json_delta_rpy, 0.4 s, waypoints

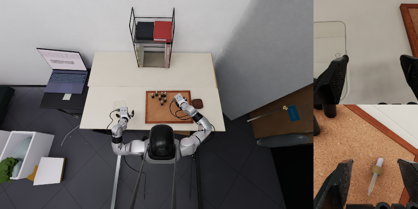R 381 -146 85, 70 16 -70, 48 -82 30, 56. L 274 255 106, 79 -5 -61, -1 -100 6, 64. Camera -28 23 1045, 36 2 -93, 1 -100 -1

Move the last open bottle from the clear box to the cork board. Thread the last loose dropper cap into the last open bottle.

{"right": {"position": {"x": 19.2, "y": -22.8, "z": -15.0}, "rotation": {"roll": 11.0, "pitch": 15.0, "yaw": -22.5}, "grip": 0.70}, "left": {"position": {"x": -28.9, "y": 102.9, "z": -10.6}, "rotation": {"roll": 3.2, "pitch": 6.0, "yaw": 25.4}, "grip": 0.80}}
